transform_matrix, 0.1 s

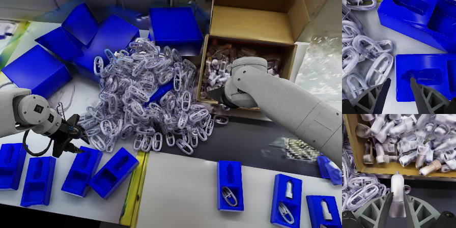R 524 -156 158, 34 1 -94, 4 -100 1, 18. L 328 310 57, -4 -34 -94, -99 11 0, 35. Camera 113 -25 838, 44 6 -90, 14 -99 0
right matrix: 0.939 0.040 0.342 0.524 0.040 -0.999 0.008 -0.156 0.343 0.006 -0.939 0.158; gripper: 0.018
left matrix: -0.106 -0.993 -0.043 0.328 -0.932 0.115 -0.343 0.310 0.345 0.004 -0.938 0.057; gripper: 0.035

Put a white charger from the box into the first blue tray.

right matrix: 0.938 0.040 0.345 0.520 0.039 -0.999 0.011 -0.159 0.345 0.003 -0.939 0.155; gripper: 0.006
left matrix: -0.106 -0.993 -0.043 0.328 -0.933 0.114 -0.342 0.310 0.345 0.004 -0.939 0.057; gripper: 0.036
